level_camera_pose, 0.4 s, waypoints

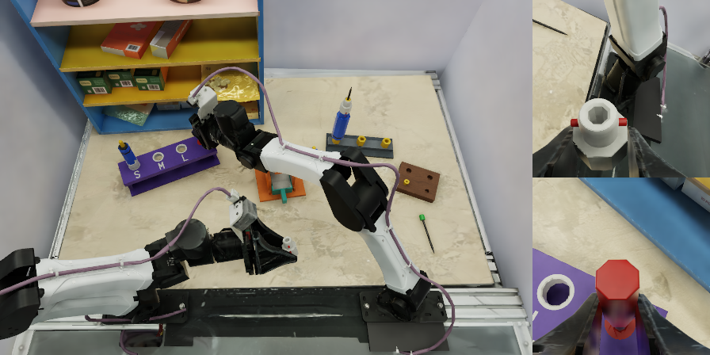R -180 809 596, -73 32 61, 64 -1 77, 19. L 47 730 241, 99 -4 15, 12 -43 -89, 28. Camera 949, 0 87 49, 100 0 0
R455702399427532561564499577019 L512683310599496515512457411028

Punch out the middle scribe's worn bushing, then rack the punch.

R456706399426528562564499577000 L512683310599496515512457411000
